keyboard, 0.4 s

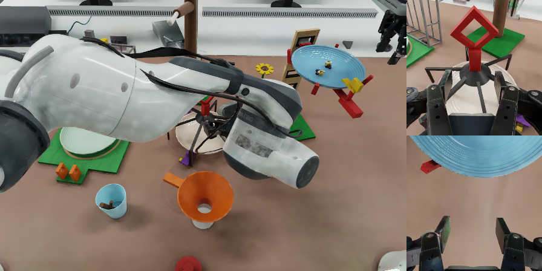R 511 386 628, 1 100 -1, -12 1 99, 54. L 54 551 540, -44 41 80, 88 2 48, 54. Camera 728, 2 76 65, 100 -3 0

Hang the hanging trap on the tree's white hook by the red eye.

R> x1 L> a6 f4 w9 x1
